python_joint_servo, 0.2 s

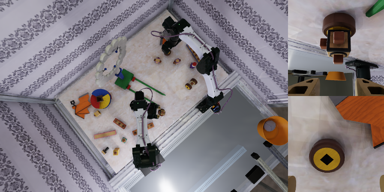R joints -4 142 136 -81 1 -8, 489 -333 70, 5 -2 -100, 9 -100 3, 85. L joints -32 110 79 -73 43 -71, 190 40 98, -53 -46 -72, 67 -74 -2, 36. Camera 259 98 950, 9 -6 -99, -65 -76 -1
right.servo_j([-0.068, 2.472, 2.368, -1.408, 0.009, -0.147])
right.gripper.move(0.085)
left.servo_j([-0.562, 1.921, 1.386, -1.273, 0.743, -1.237])
left.gripper.move(0.036)

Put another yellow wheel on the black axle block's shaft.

right.servo_j([-0.056, 2.496, 2.365, -1.417, -0.006, -0.134])
right.gripper.move(0.086)
left.servo_j([-0.554, 1.921, 1.418, -1.323, 0.773, -1.214])
